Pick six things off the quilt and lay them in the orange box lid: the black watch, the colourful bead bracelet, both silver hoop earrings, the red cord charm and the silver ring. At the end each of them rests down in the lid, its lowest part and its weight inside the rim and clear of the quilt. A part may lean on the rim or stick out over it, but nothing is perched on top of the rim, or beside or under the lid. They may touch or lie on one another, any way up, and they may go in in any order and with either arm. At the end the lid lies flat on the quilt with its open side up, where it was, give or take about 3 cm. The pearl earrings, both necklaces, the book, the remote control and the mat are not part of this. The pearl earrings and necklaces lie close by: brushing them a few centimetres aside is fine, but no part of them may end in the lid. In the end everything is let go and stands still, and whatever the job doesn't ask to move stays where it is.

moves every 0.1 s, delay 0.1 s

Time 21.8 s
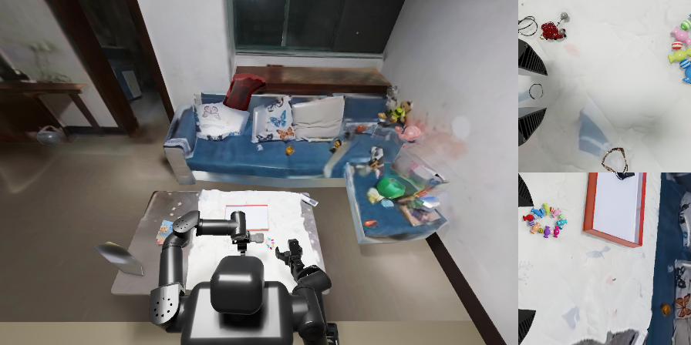C548 R542786367486562577599501517094e567771250 L480813367500600501509501400034e419714348

L500502499
Le501496501
Le501496501
hold
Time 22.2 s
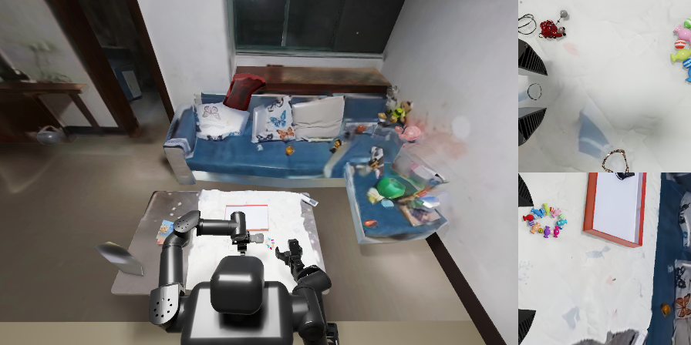C548 R542786367486562577599501517094e567771250 L480814366500600500509500400034e419713349

hold
hold
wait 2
L500501500499500500473
L500501500499500500473
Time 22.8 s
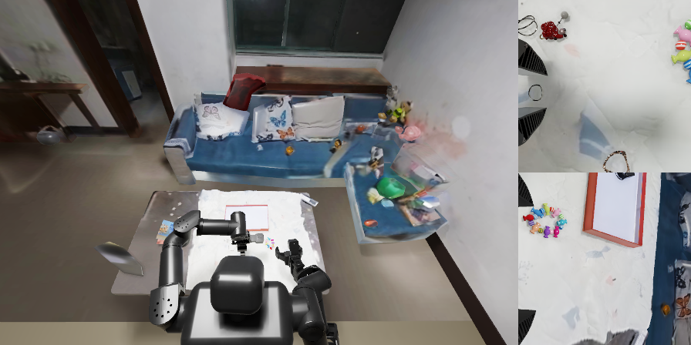C548 R542786367486562577599501517094e567771250 L480814366500600500509500400030e419713349

L500500501501500500481
L500500500500500500491
L500500498499500500491
L500500500500500500491
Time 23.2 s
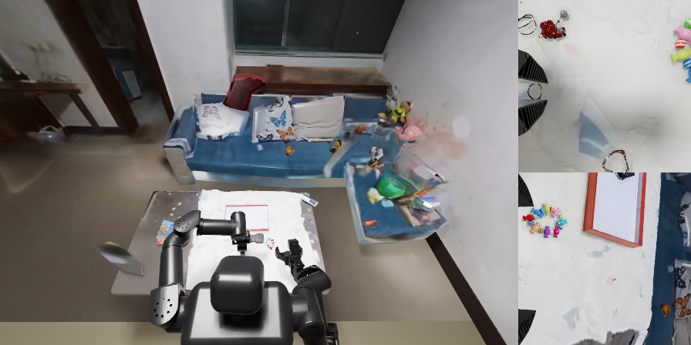C548 R542786367486562577599501517094e567771250 L480814366500600500509500400017e419713349

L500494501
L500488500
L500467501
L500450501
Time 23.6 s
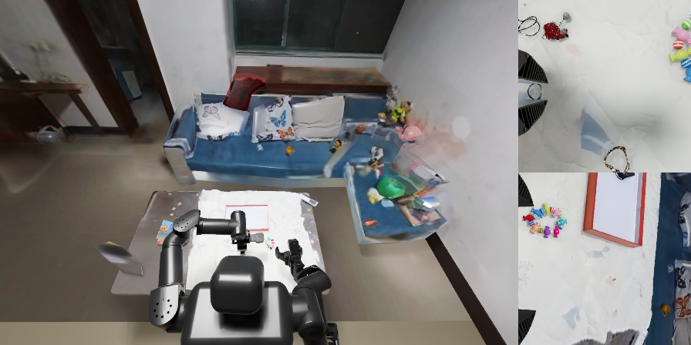C548 R542786367486562577599501517094e567771250 L480810366499600499509500400017e419710349

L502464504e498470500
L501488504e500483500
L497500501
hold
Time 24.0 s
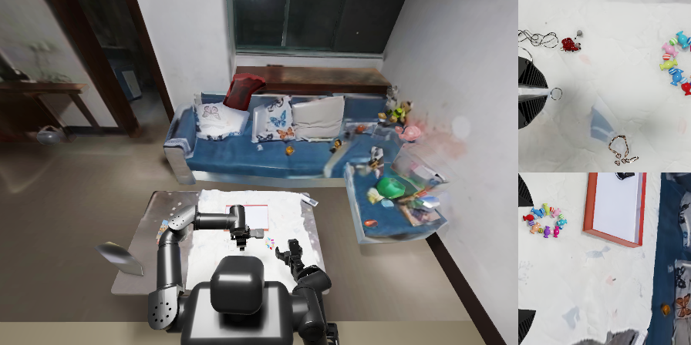C548 R542786367486562577599501517094e567771250 L480800367500600500509500400006e418702349

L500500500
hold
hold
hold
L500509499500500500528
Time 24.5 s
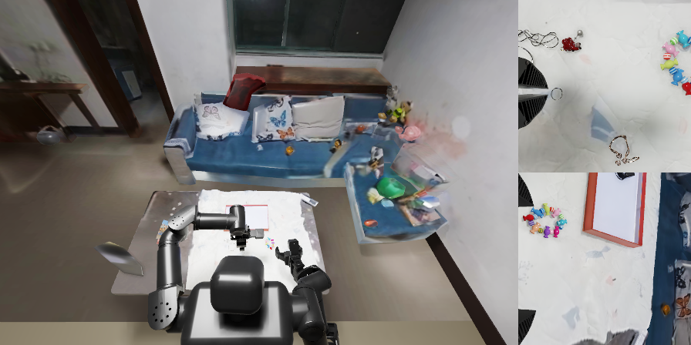C548 R542786367486562577599501517094e567771250 L480800367500600500509500400006e418703349

L500517498500500500528
L499522496500500500520
L499520497500499500507e503504500
L499515497e504499501
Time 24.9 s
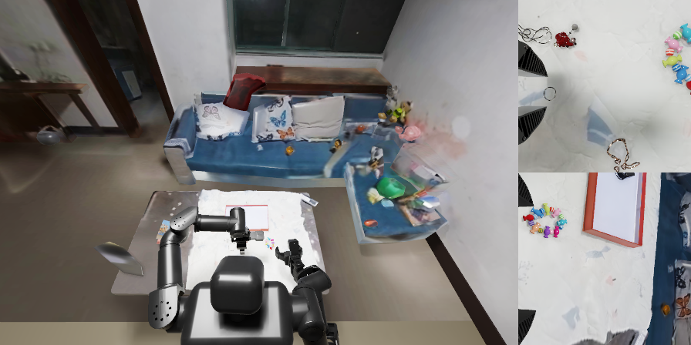C548 R542786367486562577599501517094e567771250 L480806366500600501509501400032e418705349

L498511500
L499510501
L499510500
L499509499
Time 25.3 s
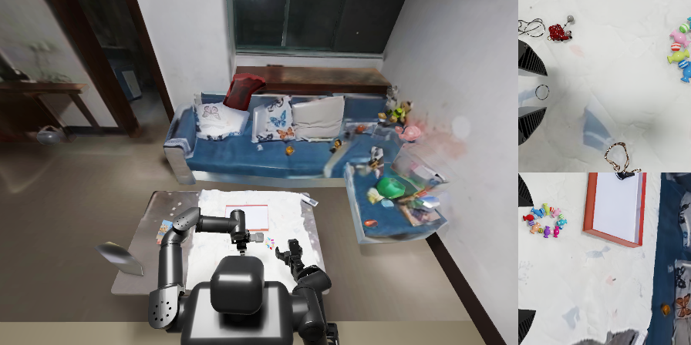C548 R542786367486562577599501517094e567771250 L480810366500600501509501400033e420706349

L500509500
L500509500
L499509499
L499506499
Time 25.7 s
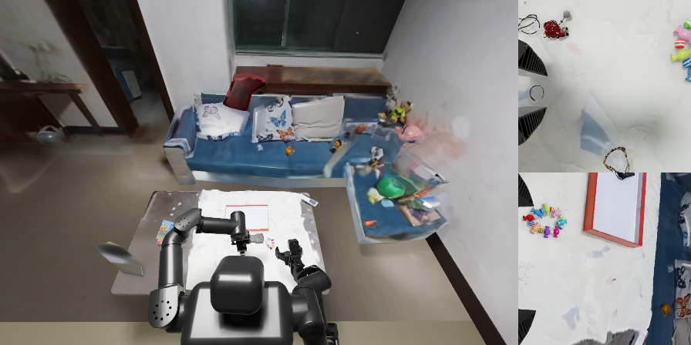C548 R542786367486562577599501517094e567771250 L480813366500600501509501400033e420708349

L500503499
hold
hold
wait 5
L500500500500500500474
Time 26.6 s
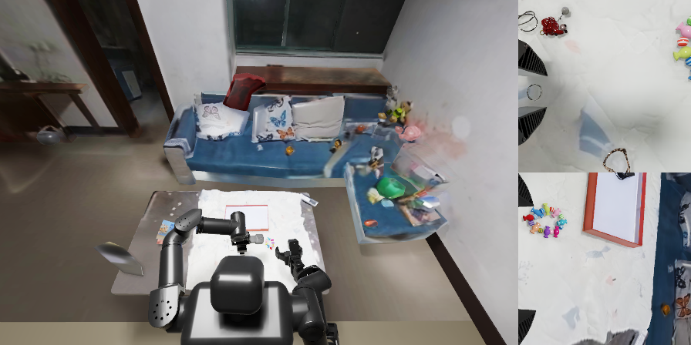C548 R542786367486562577599501517094e567771250 L480814366500600501510501400033e420709349

L500500500500500500474
L500500501500501500481
L498501502500500500490
L498501502501500500490
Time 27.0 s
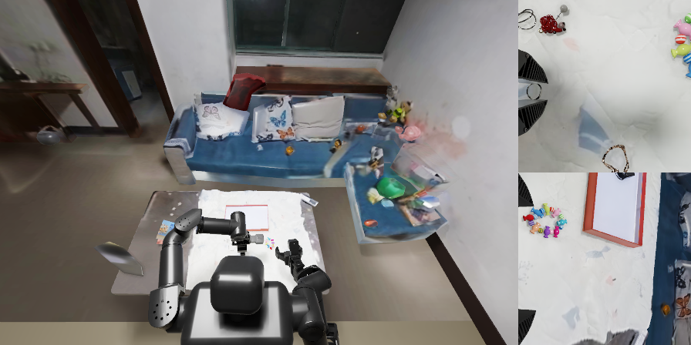C548 R542786367486562577599501517094e567771250 L480814365500600499509499400017e420708349

L498501502501500500490
L498495501
L498489501
L499467502
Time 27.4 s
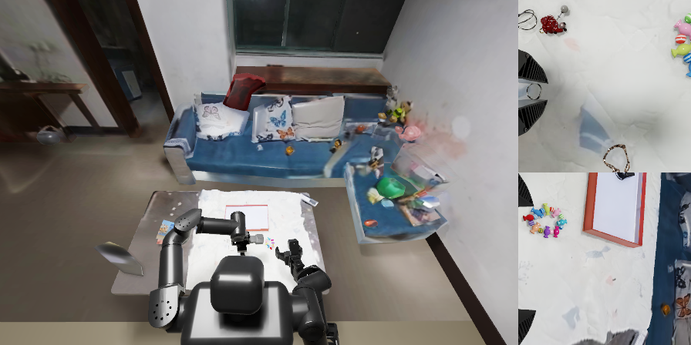C548 R542786367486562577599501517094e567771250 L480813365500600500509500400017e420707349

L500448503
L501463505
L500487503
L498499499
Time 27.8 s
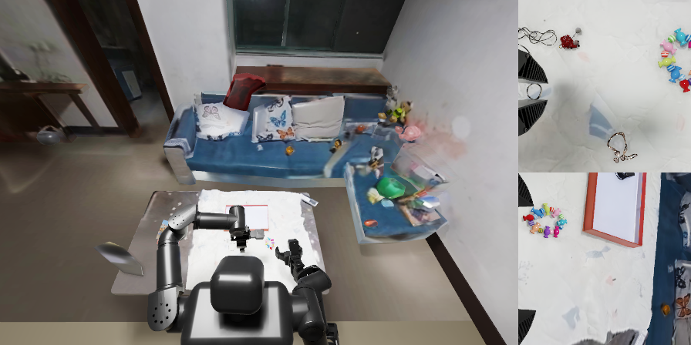C548 R542786367486562577599501517094e567771250 L480800366501600500509500400017e418700349

hold
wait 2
L502497517501497497490
L505494533502494494490
L507492551503491490490
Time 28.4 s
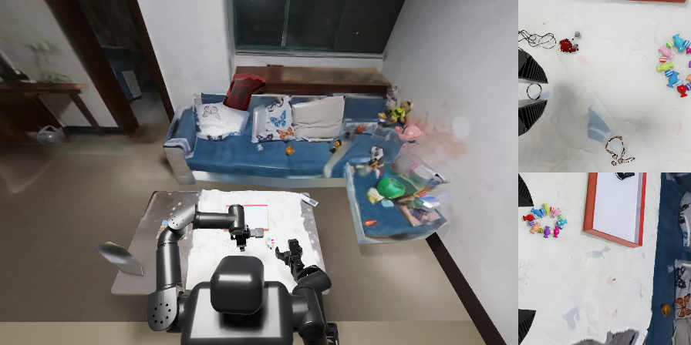C548 R542786367486562577599501517094e567771250 L481799369503600501511500401017e417700349

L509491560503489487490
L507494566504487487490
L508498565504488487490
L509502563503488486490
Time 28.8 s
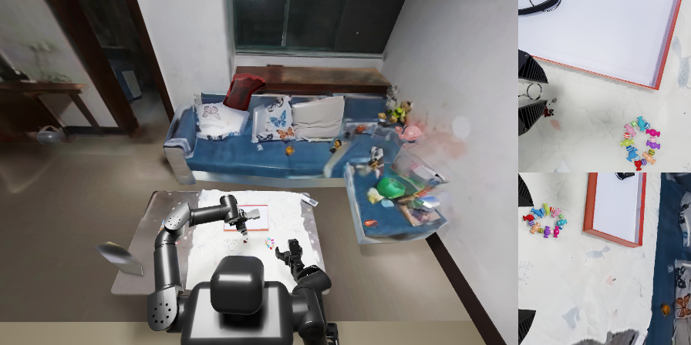C548 R542786367486562577599501517094e567771250 L484796394521597508527502404017e415701348

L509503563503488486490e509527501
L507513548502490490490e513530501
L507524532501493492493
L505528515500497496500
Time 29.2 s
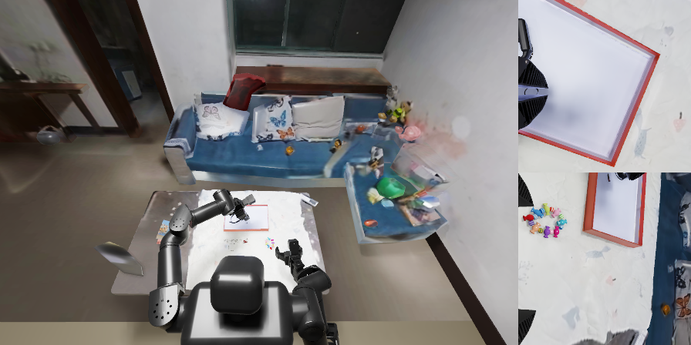C548 R542786367486562577599501517094e567771250 L487798417535592517541501409006e417710349

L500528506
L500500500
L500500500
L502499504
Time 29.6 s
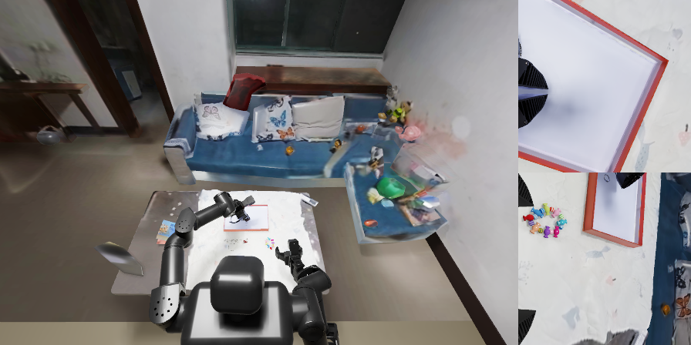C548 R542786367486562577599501517094e567771250 L487805420537591517543500410005e421715349

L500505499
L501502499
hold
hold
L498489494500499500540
